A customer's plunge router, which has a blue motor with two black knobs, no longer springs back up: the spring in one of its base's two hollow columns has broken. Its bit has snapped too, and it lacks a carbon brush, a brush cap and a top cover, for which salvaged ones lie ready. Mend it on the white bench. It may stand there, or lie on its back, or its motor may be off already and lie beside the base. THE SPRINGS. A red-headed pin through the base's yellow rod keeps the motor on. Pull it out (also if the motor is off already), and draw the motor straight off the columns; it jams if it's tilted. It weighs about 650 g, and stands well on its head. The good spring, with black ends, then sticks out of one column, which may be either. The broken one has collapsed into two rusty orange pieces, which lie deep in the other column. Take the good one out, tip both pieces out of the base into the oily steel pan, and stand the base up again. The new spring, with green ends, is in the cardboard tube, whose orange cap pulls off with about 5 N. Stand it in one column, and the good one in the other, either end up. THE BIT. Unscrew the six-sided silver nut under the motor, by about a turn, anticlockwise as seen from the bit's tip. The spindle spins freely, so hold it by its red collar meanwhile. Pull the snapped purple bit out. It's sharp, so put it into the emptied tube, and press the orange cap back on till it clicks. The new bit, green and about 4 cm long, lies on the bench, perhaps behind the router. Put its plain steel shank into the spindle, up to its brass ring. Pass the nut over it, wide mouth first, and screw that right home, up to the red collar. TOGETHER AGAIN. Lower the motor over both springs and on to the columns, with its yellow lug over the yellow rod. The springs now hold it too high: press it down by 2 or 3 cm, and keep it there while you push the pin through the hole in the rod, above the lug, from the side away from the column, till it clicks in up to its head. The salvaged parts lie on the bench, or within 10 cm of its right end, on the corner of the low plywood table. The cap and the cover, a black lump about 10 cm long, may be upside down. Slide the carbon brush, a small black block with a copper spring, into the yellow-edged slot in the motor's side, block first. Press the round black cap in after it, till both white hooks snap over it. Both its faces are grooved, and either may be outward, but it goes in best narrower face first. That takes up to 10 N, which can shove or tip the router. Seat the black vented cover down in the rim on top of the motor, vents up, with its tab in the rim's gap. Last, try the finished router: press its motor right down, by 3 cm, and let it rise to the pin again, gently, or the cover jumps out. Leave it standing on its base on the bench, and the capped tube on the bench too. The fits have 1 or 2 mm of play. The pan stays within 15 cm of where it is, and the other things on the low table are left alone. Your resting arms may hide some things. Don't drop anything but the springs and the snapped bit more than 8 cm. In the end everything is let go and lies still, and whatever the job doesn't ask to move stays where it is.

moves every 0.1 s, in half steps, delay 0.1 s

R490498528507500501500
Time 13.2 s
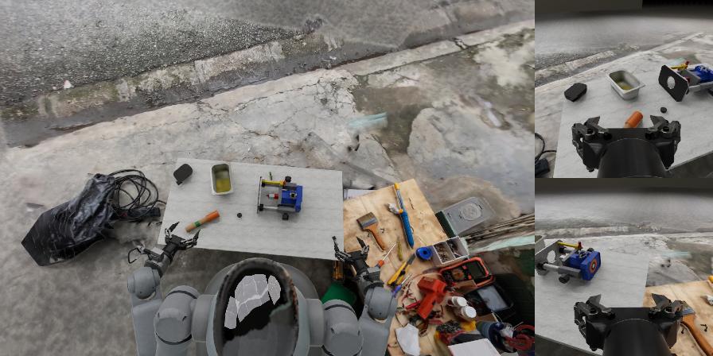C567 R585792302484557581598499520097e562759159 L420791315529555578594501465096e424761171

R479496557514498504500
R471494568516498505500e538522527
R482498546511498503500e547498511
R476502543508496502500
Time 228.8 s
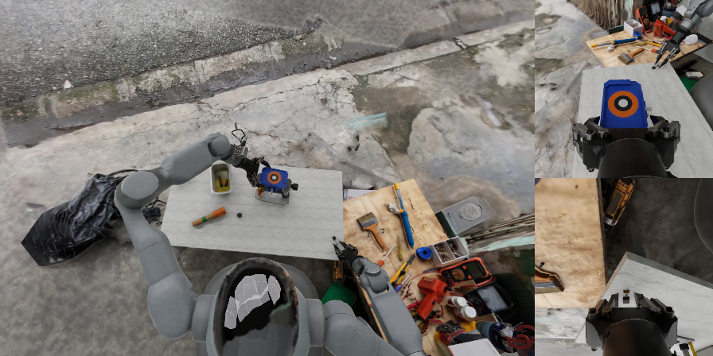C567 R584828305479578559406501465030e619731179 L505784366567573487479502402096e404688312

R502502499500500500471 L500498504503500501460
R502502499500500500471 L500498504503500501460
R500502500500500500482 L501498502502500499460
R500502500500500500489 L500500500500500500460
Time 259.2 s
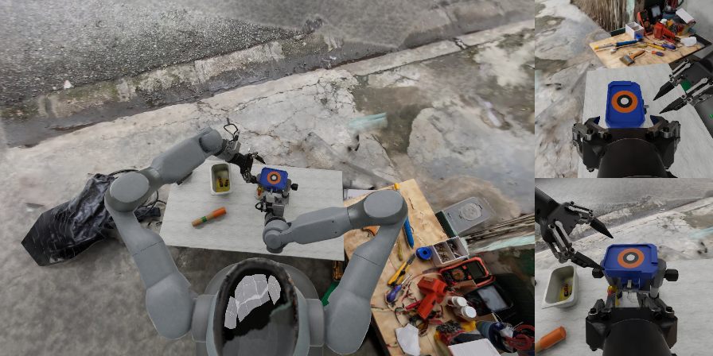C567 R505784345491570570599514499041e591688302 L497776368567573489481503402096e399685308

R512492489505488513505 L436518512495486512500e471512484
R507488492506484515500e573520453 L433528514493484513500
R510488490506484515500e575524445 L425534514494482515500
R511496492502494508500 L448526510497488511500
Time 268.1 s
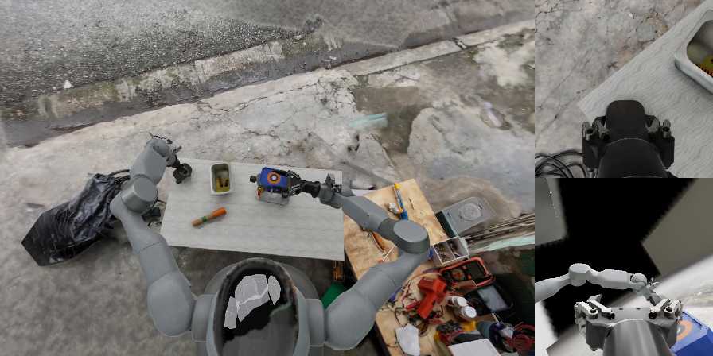C567 R505755354404476513500548588096e616718282 L396827393511598514573501431074e398701310

L504500498
hold
hold
hold
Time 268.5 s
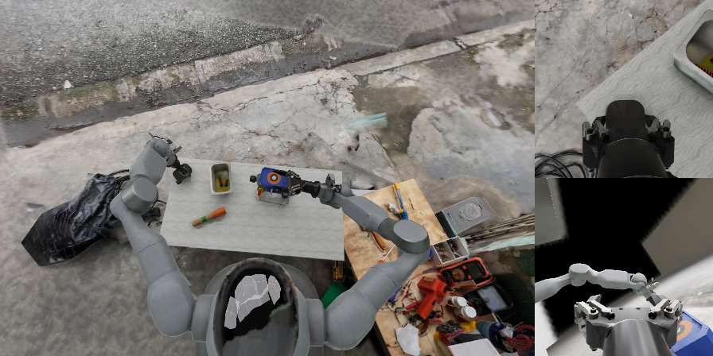C567 R505755354404476513500548588096e616718282 L396827393512598513573501431074e398700310

L508468498501500497490
L512434498502500495490
L540424490505502479490
L568436474505504468490
L581442465505504463490
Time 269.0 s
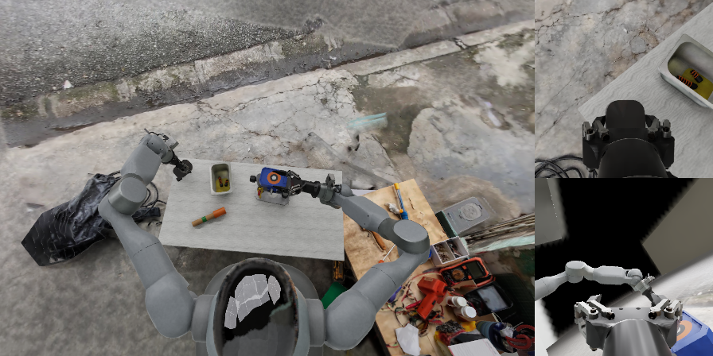C567 R505755354404476513500548588096e616718282 L401815392521596516572496431074e393693306

L588438470506506460490
L587438471507506459490
L581442469508504461490e447504449
L584440470507504462490e450512450
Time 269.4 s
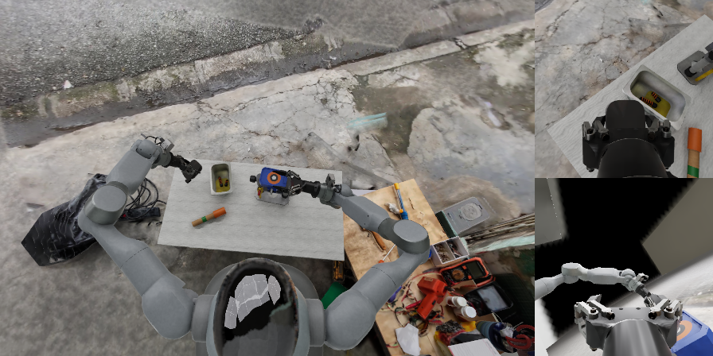C567 R505755354404476513500548588096e616718282 L417803387547586519566480428074e383689297

L587436471507506462490
L585436472508506461490
L582438471507504462490
L581438469507504462490
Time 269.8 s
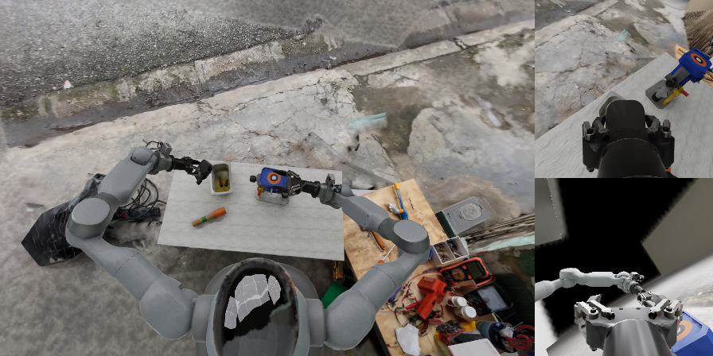C567 R505755354404476513500548588096e616718282 L434791381569569522557467425074e375692288

L583438468506506460490e475530471
L580440467506506460490e477534474
L582436471508504461490
L584434470507504462490
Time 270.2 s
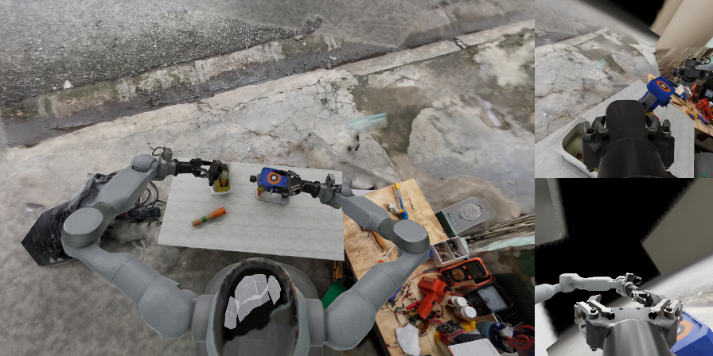C567 R505755354404476513500548588096e616718282 L450778376586546523544457421074e370697283

L582438466507506462490
L578438468507506462490
L578440467507504462490e496536497
L578438468507504462490e500538500
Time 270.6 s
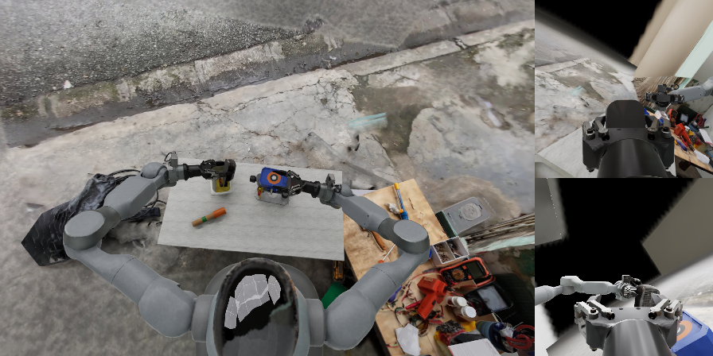C567 R505755354404476513500548588096e616718282 L466765370596519522529451417074e370701282

L580436467507506462490
L581434469507506462490
L582436466507506462490
L579438466507506462490
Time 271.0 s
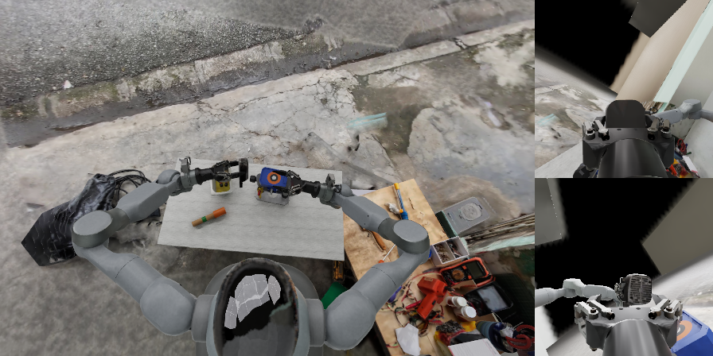C567 R505755354404476513500548588096e616718282 L482752365598491520513450414074e371708285

L579438466507506462490e523550526
L548464479504504477490e513538511
L516486491501502493490
L499494503
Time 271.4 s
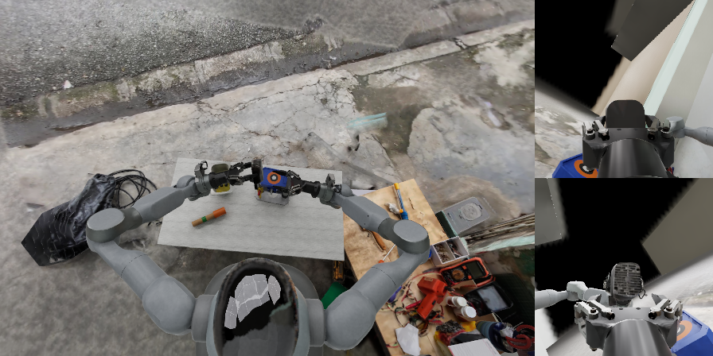C567 R505755354404476513500548588096e616718282 L494743360595472516500452412074e375715289

L498496501
L498496501
L498496501
hold
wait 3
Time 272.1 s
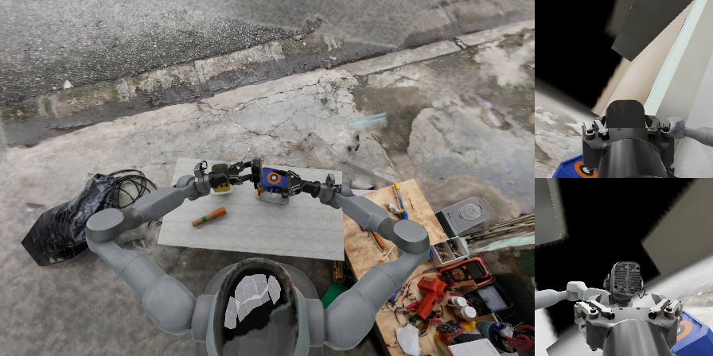C567 R505755354404476513500548588096e616718282 L494743360595472516500452412074e375715289

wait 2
R473492505
R454484507497502499500
R455480502
R464482501
R467488507
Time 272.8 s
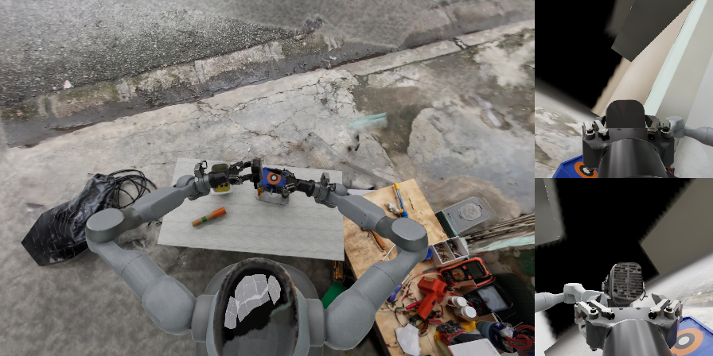C567 R499753355404477515501549587096e615717284 L494743360595472516500452412074e375715289

R466488505
R478492501e496508502
R482492501e500508500
R486494503
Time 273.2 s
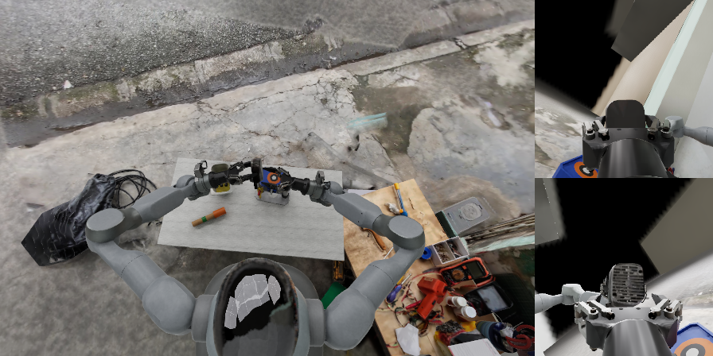C567 R494751356404477514501549587096e613718286 L494743360595472516500452412074e375715289

R486494503
R485496501
R485496501
R485494501
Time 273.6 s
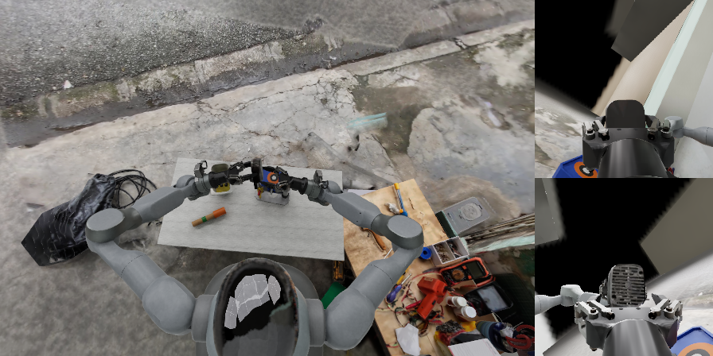C567 R492750357404477515501549587096e612718286 L494743360595472516500452412074e375715289

R485492501
R489494501
R493496499
R496496500500502500460
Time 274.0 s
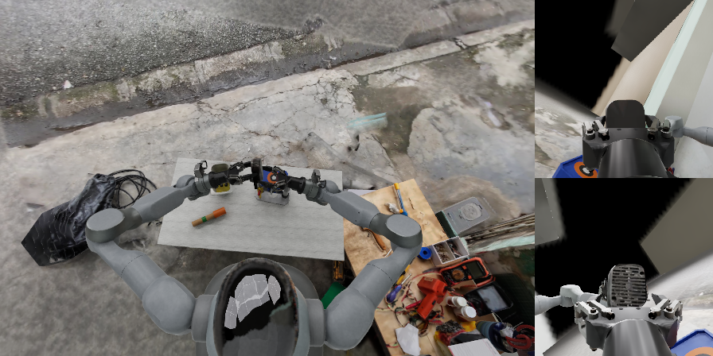C567 R490750357404477514501549587096e612718287 L494743360595472516500452412073e375715289

R498496501500502500460
R500496500502500499460
R499498503502500499460
R499498503502500499460
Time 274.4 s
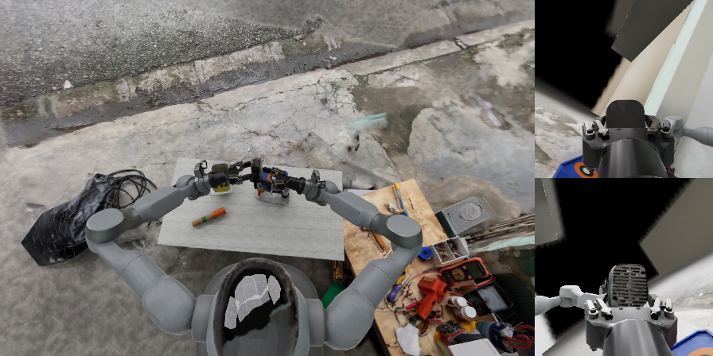C567 R490750357404477515502549587074e612718287 L494742360594472516501452412073e375715289

R501500502500500500460
hold
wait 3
L500502500500500500524
L500502500500500500524
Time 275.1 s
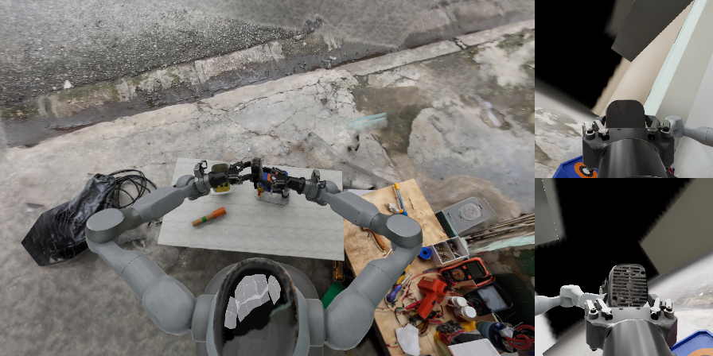C567 R490750357404477515501549587073e612718287 L494742360594471516500452412074e375715289

L500502500500500500521
R497498499500500500460 L500500500500500500507
R497498499500500500460
R498498496501500502460
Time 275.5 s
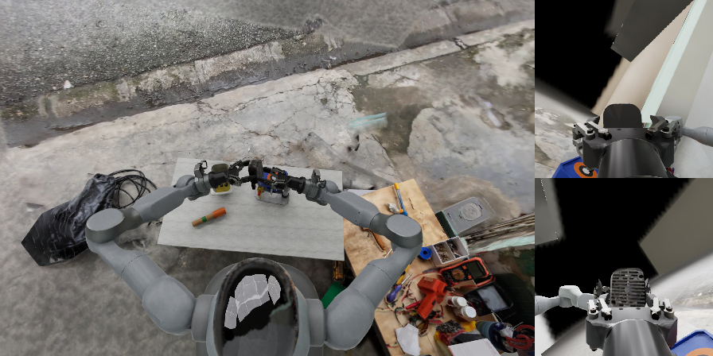C567 R490750357404477515502549587068e612718287 L494742360594471516500452412096e375715289

R498498496
R498500496 L473510497
R498498496 L443518492
R498498496 L447520499
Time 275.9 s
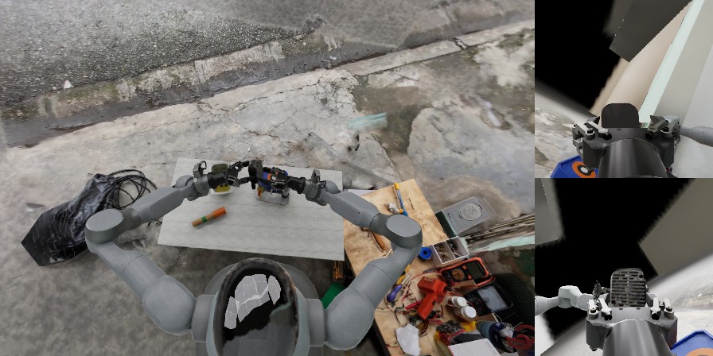C567 R490750357404477515502549587068e612717287 L491743359594471515499452412096e374715288

R512502500505496484490 L457522501503502510500
R524506503507494467490 L458528498510506518500
R536498512508496461490 L468528513513506525500e494494494
R535504506508496464490 L495526516515510528500e503494505
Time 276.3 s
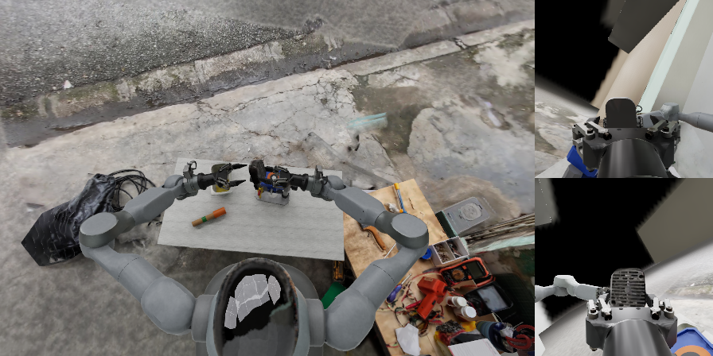C567 R493751358401491512507546589068e614711286 L483749358597479511500456410096e372713285

R532508505508494464490 L511516519518510529500
R532506505508494461490 L512518518518510529500
R530506509508496461490e509458484 L511518517516512530500
R529506507508496464490e507464487 L511522517516512530500
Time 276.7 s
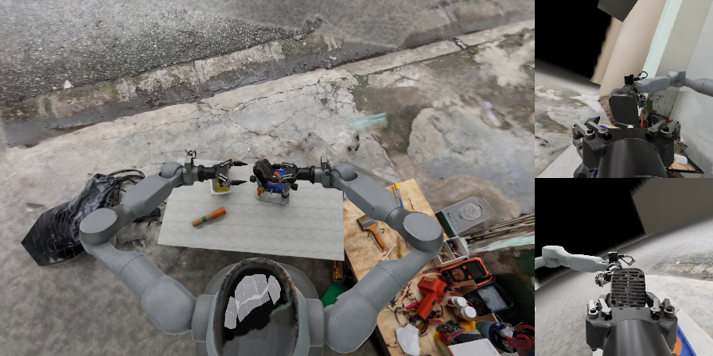C567 R500753359402519508515538591068e616699283 L484754360600500500500467406096e374711288

R522504506509494466490 L511520519518510529500
R521504509509494463490 L511524517517510532500
R515512507508494461490 L513520516516512530500
R515514506508494461490 L513518516518512529500e520486523
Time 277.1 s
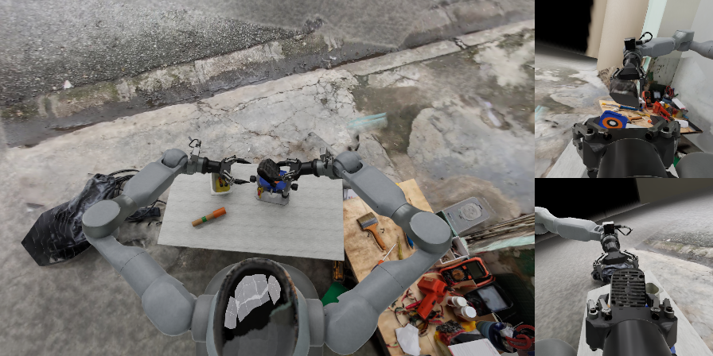C567 R505755361411545507521528594068e615690282 L487759362597523493498479402096e377705293

R509514504507494462490 L511520517516512530500e520488521
R509516504507494462490e475466513 L512516518518510529500
R507516505508492461490e470466516 L516516516518512529500
R502512508509492463490 L514518513516512530500
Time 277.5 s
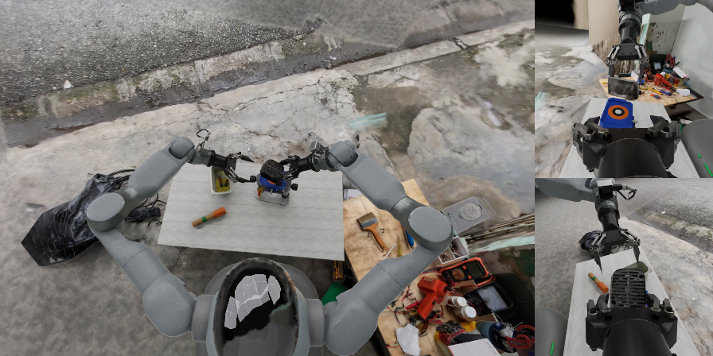C567 R509759363427568507524517596068e610681284 L489764365589545489492490401096e382701298

R502512508509492463490 L515520515516512530500
R506520506507494462490 L513520516518512529500
R507522508508494461490 L513522516516512530500
R505520509508492461490e425434521 L512520514516512530500
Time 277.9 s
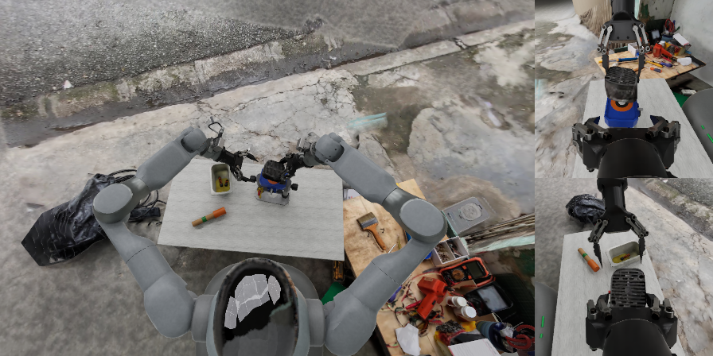C567 R511762365447585508523505597068e602672288 L492769367575565487484500401096e389695303

R502524504504494475490e440448515 L508510510511506517500e518492513
R503528501502498487490 L503500505e502506504
R506530499 L500500500
R501522497
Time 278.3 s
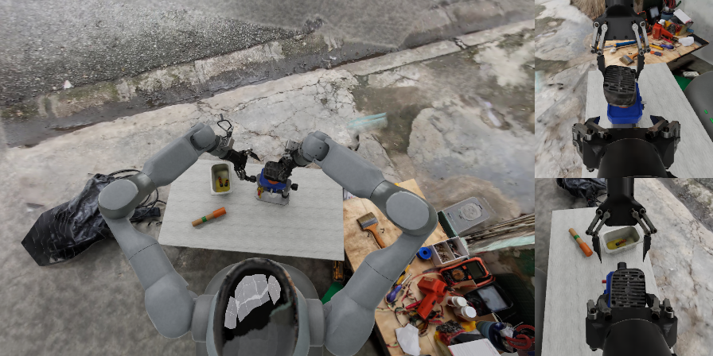C567 R512766366460591510521498598068e593665291 L493771369568573489479504402096e392693305

R499518498e474480503
R499516498499498498490e469472501
R507516501501498493490
R504514498
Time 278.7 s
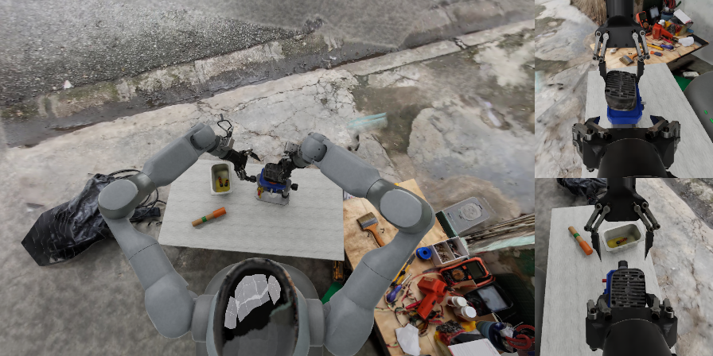C567 R512770366461591509520499598068e589663292 L493771369568573489480504402096e392693305

R502512499
R501510497e482486501
R501506497e484484500
hold
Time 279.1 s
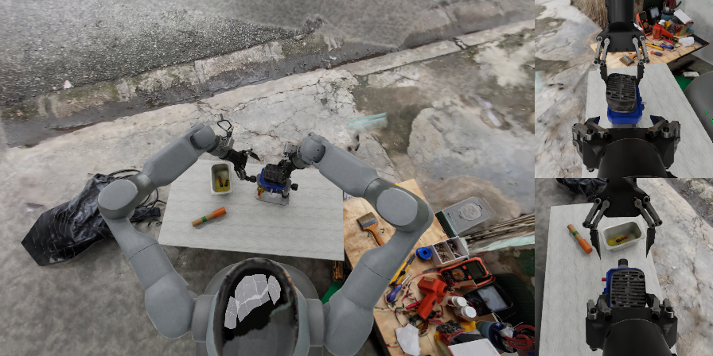C567 R512772366461592509520499598068e588662292 L493771369568573489480504402096e392693305

hold
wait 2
R496500500492500502490
R491502500485498506490
R491504505481500508490
